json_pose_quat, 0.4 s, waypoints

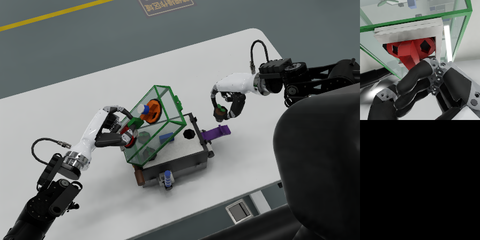R 450 -151 171, -13 65 -75, 98 19 -1, 36, tips -68 110 187, -75 170 205, -73 119 151, -92 124 140, -112 129 130. L 467 85 238, -12 -99 4, 98 -11 15, 12, tips 49 119 184, 52 169 194, 53 126 143, 74 131 135, 94 134 126. Camera -26 173 968, 51 -22 -83, -39 -92 0
{"right": {"position": [0.450, -0.151, 0.171], "rotation": [0.276, -0.596, -0.720, -0.223], "gripper": 0.036, "thumb": [-0.068, 0.110, 0.187], "index": [-0.075, 0.170, 0.205], "middle": [-0.073, 0.119, 0.151], "ring": [-0.092, 0.124, 0.140], "little": [-0.112, 0.129, 0.130]}, "left": {"position": [0.467, 0.085, 0.238], "rotation": [0.519, 0.552, 0.417, -0.502], "gripper": 0.012, "thumb": [0.049, 0.119, 0.184], "index": [0.052, 0.169, 0.194], "middle": [0.053, 0.126, 0.143], "ring": [0.074, 0.131, 0.135], "little": [0.094, 0.134, 0.126]}}

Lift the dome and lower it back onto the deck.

{"right": {"position": [0.452, -0.095, 0.154], "rotation": [0.282, -0.593, -0.720, -0.223], "gripper": 0.000}, "left": {"gripper": 0.000}}
